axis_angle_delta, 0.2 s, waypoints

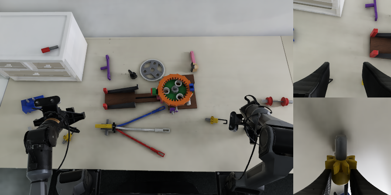R 223 -424 31, -8 -42 -90, 97 -23 2, 21. L 231 333 241, 61 10 -79, 17 -99 1, 39. Camera -11 4 989, 37 5 -93, 2 -100 -4

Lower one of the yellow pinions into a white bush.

right position: 0.0 0.0 1.7; rotation: 0.01 0.30 0.95 0.2; gripper: 0.0
left position: 1.8 -2.0 0.7; rotation: -0.50 0.14 -0.86 5.4; gripper: 2.8
